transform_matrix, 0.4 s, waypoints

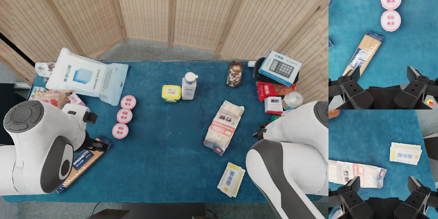R 369 -309 229, -2 1 -100, -95 31 2, 85. L 337 254 232, 0 0 -100, -13 -99 0, 85. Camera 243 -10 879, 36 3 -93, 7 -100 0
right matrix: -0.306 -0.952 -0.019 0.369 -0.952 0.306 0.008 -0.309 -0.002 0.020 -1.000 0.229; gripper: 0.085
left matrix: 0.992 -0.129 0.001 0.337 -0.129 -0.992 0.002 0.254 0.001 -0.002 -1.000 0.232; gripper: 0.085

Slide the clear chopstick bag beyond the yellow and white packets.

right matrix: -0.307 -0.952 -0.017 0.369 -0.952 0.307 0.009 -0.309 -0.003 0.019 -1.000 0.230
left matrix: 0.992 -0.129 0.000 0.338 -0.129 -0.992 0.002 0.254 -0.001 -0.001 -1.000 0.232
